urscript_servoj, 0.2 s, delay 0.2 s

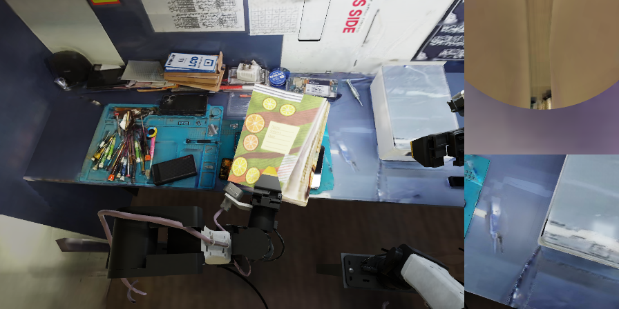R joints -25 66 67 -65 -22 -36, 258 -362 227, 53 17 -83, 29 -96 -1, 93. L joints -83 115 34 84 -75 -85, 199 -17 142, 99 -15 3, -3 -3 100, 43. Camera -4 3 739, 39 11 -91, 7 -99 -9
servoj([-0.4416, 1.1483, 1.1678, -1.1385, -0.3788, -0.6357]) # right
rq_move(3) # right
servoj([-1.4551, 2.0104, 0.5963, 1.4683, -1.3100, -1.4808]) # left
rq_move(137) # left

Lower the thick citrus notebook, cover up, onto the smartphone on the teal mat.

rq_move(0) # right
servoj([-1.4812, 2.1479, 0.6469, 1.5456, -1.3309, -1.4725]) # left
rq_move(255) # left
